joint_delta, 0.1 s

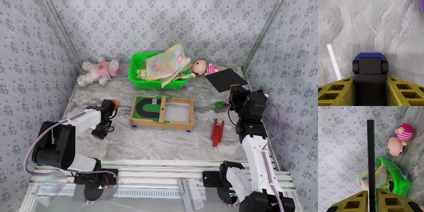R joints -9 49 37 -1 -11 80, 333 -321 276, 98 3 -20, -19 -14 -97, 6. L joints -12 81 39 -45 -20 -85, 219 322 21, 9 33 -94, 97 -26 1, 29. Camera -171 -8 869, 56 2 -83, 3 -100 -1

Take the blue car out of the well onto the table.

R500500500500500500494 L500501500500500500539
